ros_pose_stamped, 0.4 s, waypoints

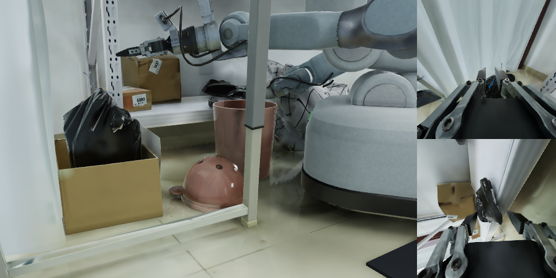R 369 -255 213, 91 -19 -37, -36 8 -93, 69. L 478 345 413, 93 33 -18, 34 -94 0, 20. Camera -10 1095 415, 32 -92 -24, -94 -33 0
right_pose: {position: {x: 0.3691, y: -0.2551, z: 0.2128}, orientation: {x: -0.520, y: 0.644, z: -0.435, w: 0.354}}
right_gripper: {position: 0.0692}
left_pose: {position: {x: 0.4782, y: 0.3453, z: 0.4132}, orientation: {x: -0.755, y: -0.134, z: -0.633, w: 0.109}}
left_gripper: {position: 0.0202}

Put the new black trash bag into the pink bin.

right_pose: {position: {x: 0.3687, y: -0.2558, z: 0.2127}, orientation: {x: -0.522, y: 0.642, z: -0.437, w: 0.352}}
right_gripper: {position: 0.0000}
left_pose: {position: {x: 0.4784, y: 0.3450, z: 0.4131}, orientation: {x: -0.755, y: -0.134, z: -0.633, w: 0.109}}
left_gripper: {position: 0.0197}
